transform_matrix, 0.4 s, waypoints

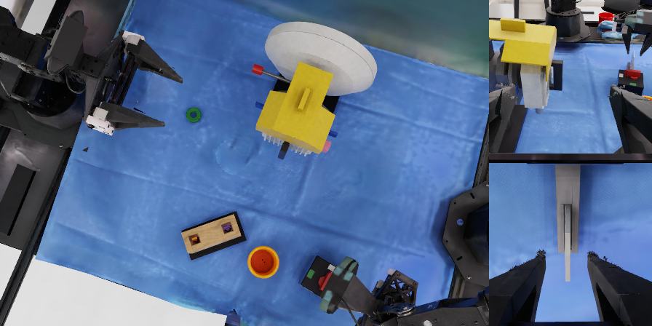R -211 -249 72, -1 0 -100, 97 -23 -1, 29. L -5 188 283, -1 -99 -10, -100 1 1, 69. Camera -185 8 911, 19 6 -98, 31 -95 0
right matrix: 0.226 0.974 -0.007 -0.211 0.974 -0.226 0.000 -0.249 -0.002 -0.007 -1.000 0.072; gripper: 0.029
left matrix: 0.014 -1.000 -0.007 -0.005 -0.102 0.006 -0.995 0.188 0.995 0.014 -0.102 0.283; gripper: 0.069

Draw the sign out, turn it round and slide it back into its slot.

right matrix: 0.229 0.973 -0.008 -0.210 0.973 -0.229 0.001 -0.248 -0.001 -0.008 -1.000 0.055; gripper: 0.030
left matrix: 0.014 -1.000 -0.007 -0.004 -0.102 0.006 -0.995 0.188 0.995 0.015 -0.102 0.283
